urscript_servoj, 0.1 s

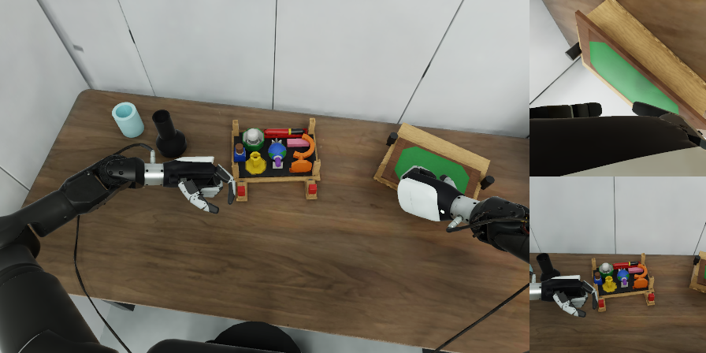R joints -64 -76 91 -13 -97 -6 -5, 470 -336 128, 68 -51 -53, 10 78 -62, 34, tips -57 124 170, -53 177 166, -39 119 98, -57 126 97, -77 128 95. L joints -40 55 -56 4 -43 -8 -36, 341 119 139, -74 -68 0, 68 -74 -2, 22, tips 55 133 170, 51 176 162, 41 124 102, 57 127 101, 77 129 98. Camera 37 -9 846, 48 6 -88, 13 -99 0
servoj([-1.1104, -1.3331, 1.5886, -0.2263, -1.6875, -0.0982, -0.0875]) # right
rq_move(163) # right
set_thumb([-0.057, 0.124, 0.170]) # right
set_index([-0.053, 0.177, 0.166]) # right
set_middle([-0.039, 0.119, 0.098]) # right
set_ring([-0.057, 0.126, 0.097]) # right
set_little([-0.077, 0.128, 0.095]) # right
servoj([-0.6993, 0.9595, -0.9816, 0.0711, -0.7525, -0.1435, -0.6269]) # left
rq_move(197) # left
set_thumb([0.055, 0.133, 0.170]) # left
set_index([0.051, 0.176, 0.162]) # left
set_middle([0.041, 0.124, 0.102]) # left
set_ring([0.057, 0.127, 0.101]) # left
set_little([0.077, 0.129, 0.098]) # left

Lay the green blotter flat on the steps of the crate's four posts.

servoj([-1.1584, -1.3350, 1.6648, -0.2458, -2.0028, -0.1575, -0.2375]) # right
rq_move(171) # right
rq_move(177) # left
set_thumb([0.055, 0.134, 0.169]) # left
